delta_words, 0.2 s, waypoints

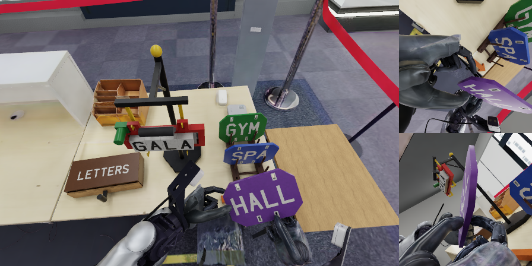R 178 494 93, -72 -42 55, 21 61 76, 8, tips 71 117 114, 58 128 125, 38 110 68, 21 117 74, -1 120 70. L 56 481 124, 100 -4 -8, -9 -67 -74, 45, tips 55 -91 137, 44 -152 138, 17 -115 74, -1 -124 83, -22 -128 77. Camera 638, -3 82 58, 100 3 0

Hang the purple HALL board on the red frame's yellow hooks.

R tipnear 1 close 8t500500500i500500500 L right 8 up 2 near 3 tipaway 0 close 4t500501500i500502500r500500500l500500500
